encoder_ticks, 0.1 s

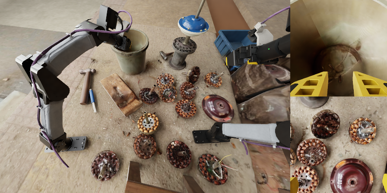R joints -12 78 98 -83 -5 -12, 277 -445 315, 46 -1 -89, 1 -100 1, 93. L joints -32 131 131 -40 -1 0, 524 69 235, 65 -40 -65, -53 -85 -1, 25. Camera -33 -5 617, 45 -5 -89, -5 -100 3
1909,2933,3162,1100,1988,1911,93,1678,3536,3535,1590,2038,2049,25

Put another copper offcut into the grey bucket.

1909,2933,3162,1100,1988,1911,93,1687,3539,3546,1618,2043,2047,26
